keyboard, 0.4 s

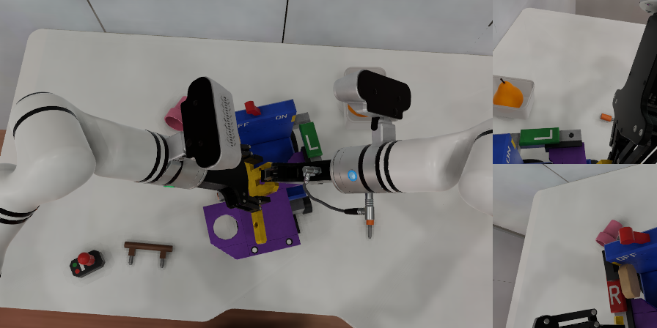R 36 656 186, -62 76 17, 78 61 12, 8. L 13 656 181, 60 80 10, 16 0 -99, 57. Camera 920, 0 95 30, 100 0 0

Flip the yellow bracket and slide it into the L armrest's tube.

R> x8 L> d6 f7 w1 x3
